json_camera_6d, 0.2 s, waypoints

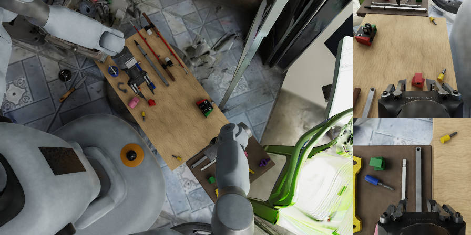R 165 148 1219, -6 27 96, -58 -79 18, 40. L -121 -95 1252, 40 64 65, -76 63 -15, 41. Camera 1424, 0 -21 -98
{"right": {"position": [0.165, 0.148, 1.219], "rotation": [-0.812, 0.548, -0.202, -0.581, -0.793, 0.184], "gripper": 0.040}, "left": {"position": [-0.121, -0.095, 1.252], "rotation": [0.508, 0.432, -0.746, -0.761, 0.631, -0.153], "gripper": 0.041}}

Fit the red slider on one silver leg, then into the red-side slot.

{"right": {"position": [0.167, 0.148, 1.219], "rotation": [-0.812, 0.548, -0.200, -0.581, -0.792, 0.187], "gripper": 0.040}, "left": {"position": [-0.127, -0.093, 1.255], "rotation": [0.476, 0.453, -0.754, -0.789, 0.598, -0.139], "gripper": 0.042}}
